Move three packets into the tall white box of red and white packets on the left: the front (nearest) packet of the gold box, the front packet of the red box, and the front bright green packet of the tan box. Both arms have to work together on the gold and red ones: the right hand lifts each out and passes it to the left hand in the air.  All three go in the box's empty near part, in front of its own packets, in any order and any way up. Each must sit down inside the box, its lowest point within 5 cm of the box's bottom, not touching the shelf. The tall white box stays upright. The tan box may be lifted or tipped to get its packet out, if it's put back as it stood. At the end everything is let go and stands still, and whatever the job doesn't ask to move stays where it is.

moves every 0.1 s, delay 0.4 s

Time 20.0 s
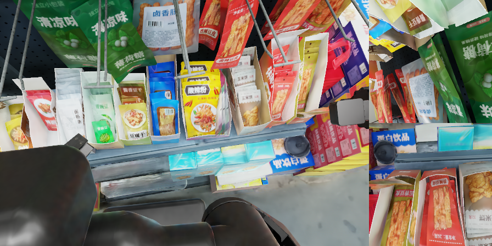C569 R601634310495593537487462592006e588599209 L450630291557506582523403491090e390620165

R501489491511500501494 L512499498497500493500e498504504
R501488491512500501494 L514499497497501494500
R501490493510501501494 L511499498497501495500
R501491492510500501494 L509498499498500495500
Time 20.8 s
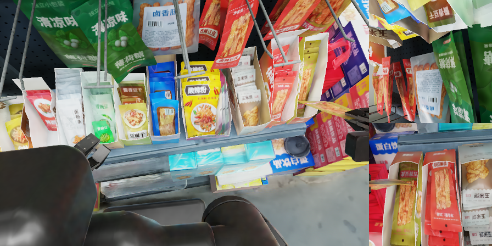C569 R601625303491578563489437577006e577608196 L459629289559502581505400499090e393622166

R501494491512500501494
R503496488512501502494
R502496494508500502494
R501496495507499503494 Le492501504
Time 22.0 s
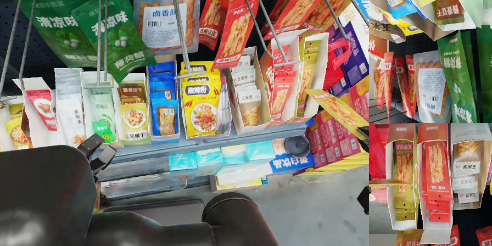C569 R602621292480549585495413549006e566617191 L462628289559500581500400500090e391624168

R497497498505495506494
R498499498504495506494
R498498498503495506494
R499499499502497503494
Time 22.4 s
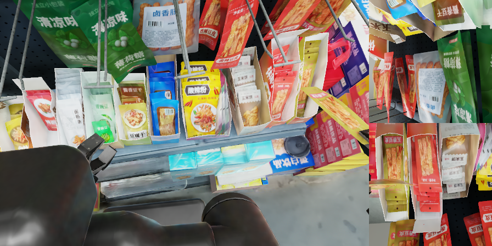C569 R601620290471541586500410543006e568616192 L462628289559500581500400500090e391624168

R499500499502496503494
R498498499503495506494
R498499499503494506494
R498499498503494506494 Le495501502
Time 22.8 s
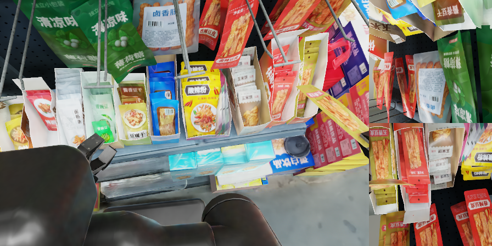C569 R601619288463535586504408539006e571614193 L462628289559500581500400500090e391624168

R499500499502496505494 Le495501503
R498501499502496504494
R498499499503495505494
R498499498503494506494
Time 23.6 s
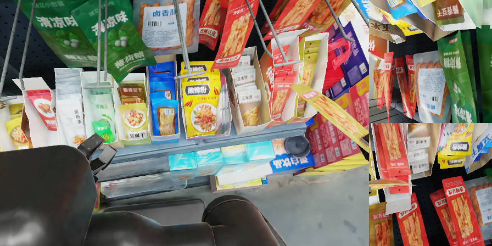C569 R599617286446520582513406532006e577610198 L462628289559500581500400500090e390624168

R500498501
R500499501
hold
hold
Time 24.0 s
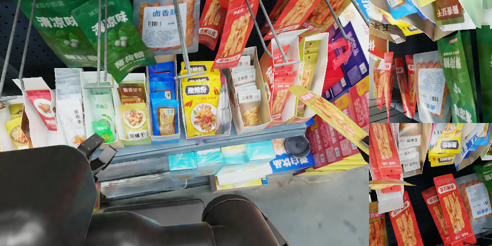C569 R599618285443518580515406532006e578611200 L462628289559500581500400500090e389624168

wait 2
R497500502499499501494e501499500
R487504505497496504494e500497497
R473509508494493508494e499494493
R459514510491491511494e498491489
R446520509488490514494e496489485
R435524506486490518494e495487483
R426526502483490520494e494484481
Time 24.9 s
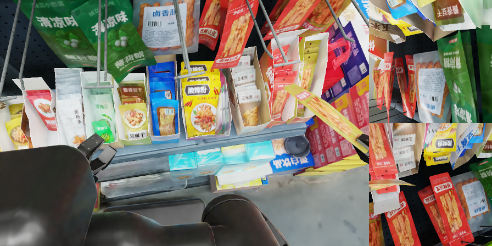C569 R595619287440516578519408534006e578610200 L462628289559500581500400500090e389624168

R419526496481491522494e494482481
R415523490481494523494e493479480
R413519484481496523494e492477480
R415511480481498522494e492476481
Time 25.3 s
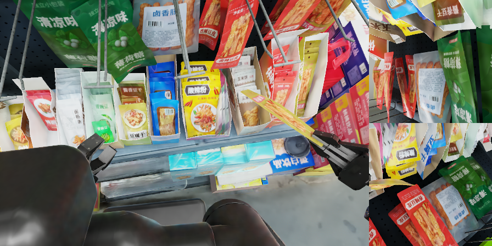C569 R572626291427514567533421552006e576606194 L462628289559500581500400500090e389624168

R419503479481500521494e492475482
R427495479482501519494e492475485
R437489481484503517494e493476487
R448486485486504514494e494478489
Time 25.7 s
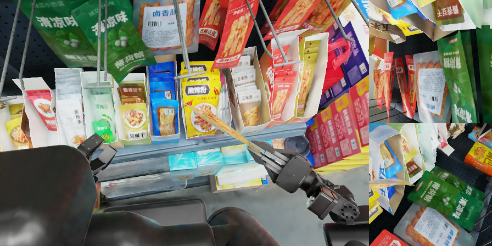C569 R534635285420505559552457574006e574597186 L462628289559500581500400500090e389624168

R460485488489503511494e495482492
R472487492492503508494e496486494
R484492495495502505494e497492497
R493496497e499497499
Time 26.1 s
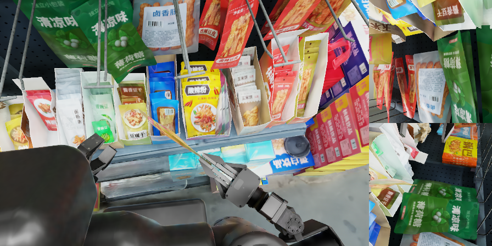C569 R509631278422501563562489578006e571588180 L462628289559500581500400500090e389624168

R498499499
hold
hold
hold
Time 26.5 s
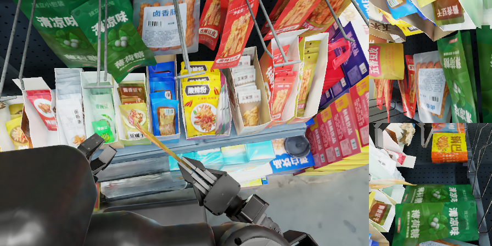C569 R501628276424500565565500576006e570584178 L462628289559500581500400500090e389624168

L502501505e503506504
L508503517e514520514
L516502532500499500500e527535526
L522497540e533540536
L524491537502501498500e531535538
L518490525e521523528
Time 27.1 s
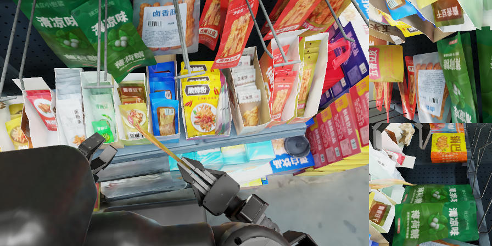C569 R501628276424500565565500576006e570583178 L463630292559501581501400501090e392628172

L508494511e509509513
L503497502
hold
hold
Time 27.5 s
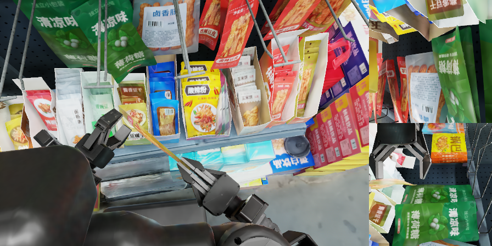C569 R501628276424500565565500576006e570583178 L471629306559500581500400501090e401639183

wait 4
L499500500500500500460
L499500500500500500460
L500500500500500500460
L500500500500500500460
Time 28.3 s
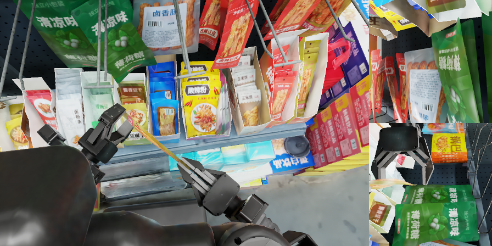C569 R501628276424500565565500576006e570583178 L471628306559500581500400500090e403641185

L500500500500500500460
L500500500500500500460
L500500500500500500460
hold
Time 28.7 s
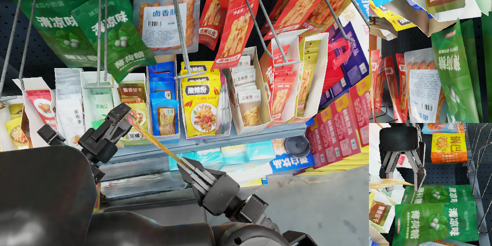C569 R501628276424500565565500576006e570583178 L471628306559500581500400500054e403641185

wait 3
R500501500500500500534
R500501500500500500534
R500500500500500500526
R500500500500500500508
hold
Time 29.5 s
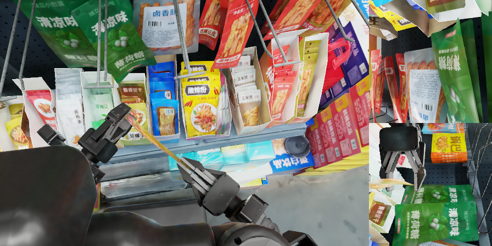C569 R501628276424500565565500576012e570583178 L471628306559500581500400500054e403641185

hold
hold
hold
hold
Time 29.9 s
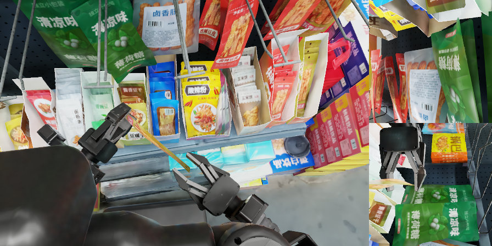C569 R501628276424500565565500576038e570583178 L471628306559500581500400500054e401641185

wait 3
L492496499505500506490
L483492498510500512490
L479490497513500514490e464496506
L480490497513500514490e463494506
L480490497512499514490
L478490498512498514490
L476491498511497514490
L474490498510495514490
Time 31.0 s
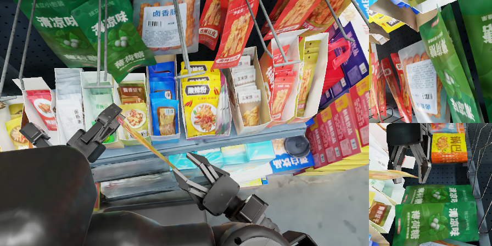C569 R501628276424500565565500576038e570583178 L464624305559499581519403485054e392639186

L472490498509494514490
L471490498508493514490
L469490498508492514490
L469490498508492514490e478478491
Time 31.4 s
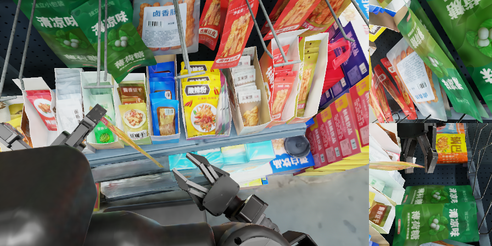C569 R501628276424500565565500576039e570583178 L455621304556498583537411473054e383635185

L469491498508491514490e478477492
L470491498508491515490
L471492498506492514490
L470492499506491514490
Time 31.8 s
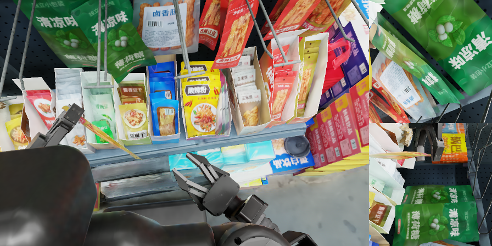C569 R501628276424500565565500576039e570583178 L441615303545499589561427468054e375627180

L471494500505490515490
L473495501504490514490e489482495
L474495501503490514490e488484498
L476497502502491515490
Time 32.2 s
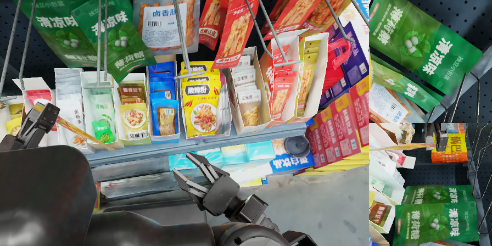C569 R501628276424500565565500576039e570583178 L428611303533497594579446471054e369618176

L477499503501490515490
L477500503501489514490
L478499503501489514490
L478500504500488514490e491497507
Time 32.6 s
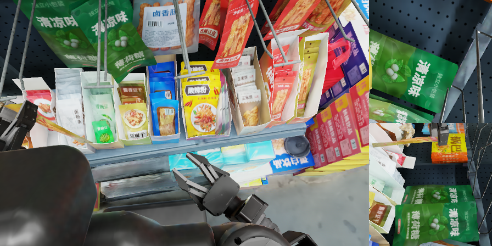C569 R501628276424500565565500576039e570583178 L416609303518499598592465483054e366613174

L479502506499489513490e488500512
L483503507499491512490
L486510512499493509490
L490518518499495506490
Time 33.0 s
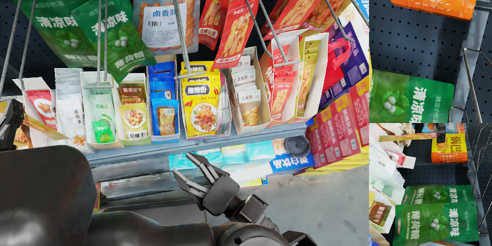C569 R501628276424500565565500576039e570583178 L406610304500502600599485501054e365612174

L494525521498498503490e492517527
L498527522497500501490e492515527
L499522519
L500519515497500500490
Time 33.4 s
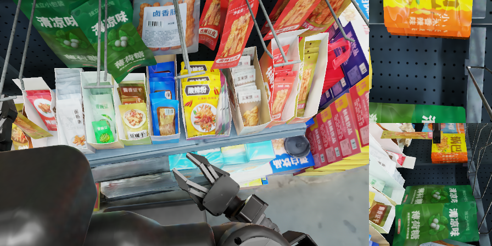C569 R501628276424500565565500576039e570583178 L399615308488504599599499512054e362615180

L500519513497500500490
L499516511498500500490
L500512507
L500510505498500500490
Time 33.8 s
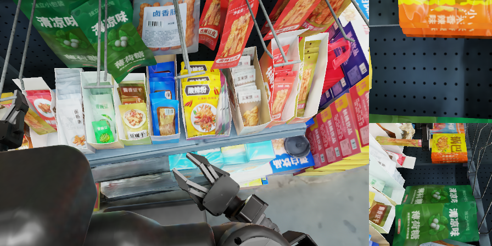C569 R501628276424500565565500576039e570583178 L398624316488509599599500512054e360621188

L500509505e497501507
L500508504e496500507
L500507503499501500490
L500506503
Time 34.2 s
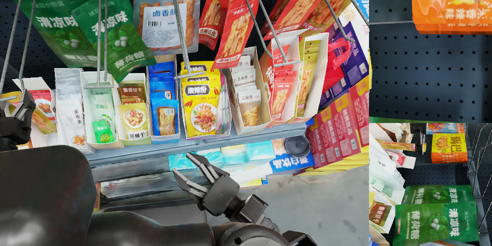C569 R501628276424500565565500576039e570583178 L398630319488511599599500512054e361624191

L500504503499500500490
L500505503
L499505503
L500504502499500500490
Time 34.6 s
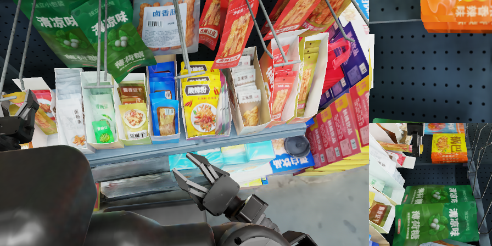C569 R501628276424500565565500576039e570583178 L398632320488512598599500512054e360624193

L500502501
hold
hold
hold
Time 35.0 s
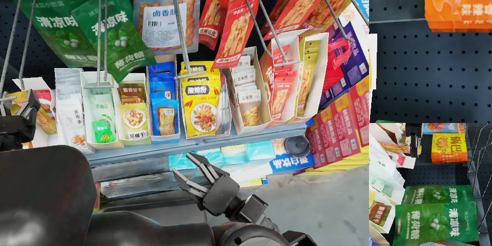C569 R501628276424500565565500576039e570583178 L398634321488513598599500512054e360625193

L500501500499500500523
L500501500499500500523
L500499500500500500519
L500499500500500500505
hold
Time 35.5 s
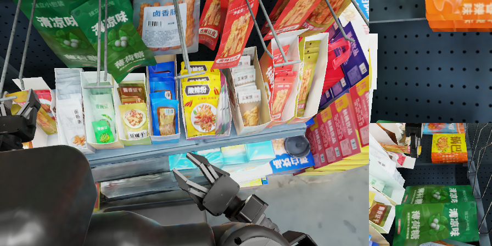C569 R501628276424500565565500576039e570583178 L398634321488514598599500512055e360625194

hold
hold
hold
hold
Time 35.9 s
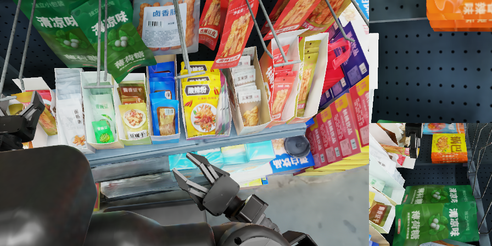C569 R501628276424500565565500576039e570583178 L398634321488514598599500512075e360625193

L501494489
L501487478
L502489479
L501494486
L500496491
L500497493
L501497494
